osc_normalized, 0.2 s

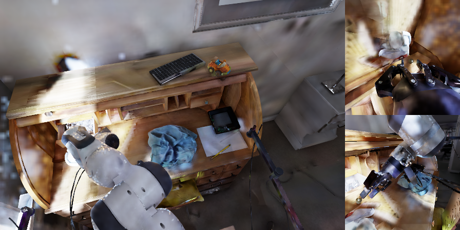R 681 358 381, 48 57 -67, -12 79 60, 45. Camera 67 37 1334, 57 -17 -80, -27 -96 1

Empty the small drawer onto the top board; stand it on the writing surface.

[-0.004, -0.037, 0.052, -0.080, -0.112, 0.182, -0.05]
